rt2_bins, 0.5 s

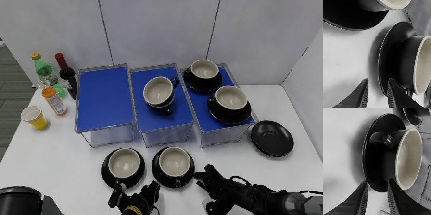R 221 -108 74, 49 59 -64, 51 40 76, 23. L 193 35 55, 67 -36 -65, 50 -42 76, 22. Camera 1 8 732, 61 0 -79, 0 -100 0

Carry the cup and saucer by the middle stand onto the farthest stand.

0 133 127 116 118 119 149 199 131 122 123 116 134 137 200
